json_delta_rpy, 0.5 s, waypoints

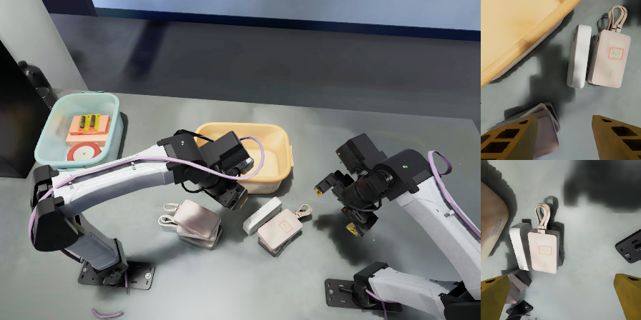R 151 -224 210, 13 17 -98, -69 -69 -21, 94. L 175 40 197, 20 -33 -92, -59 -79 16, 49. Camera -177 5 863, 57 2 -82, 8 -100 3

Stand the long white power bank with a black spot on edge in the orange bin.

{"right": {"position": {"x": -3.8, "y": -1.8, "z": -0.5}, "rotation": {"roll": 0.3, "pitch": 0.8, "yaw": 0.1}, "grip": 1.00}, "left": {"position": {"x": -8.8, "y": -64.2, "z": -82.5}, "rotation": {"roll": 8.1, "pitch": -4.0, "yaw": -8.1}, "grip": 0.46}}
